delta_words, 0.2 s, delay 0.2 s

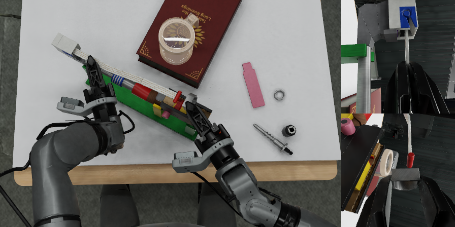R 40 737 145, -51 23 83, -21 -97 14, 28. L -171 797 263, -28 -2 96, 4 -100 -1, 2. Camera 952, 0 98 18, 100 0 0

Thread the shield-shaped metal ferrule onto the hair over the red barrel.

R left 10 up 4 near 1 tipaway 2 tipleft 2 close 28 L right 0 close 2
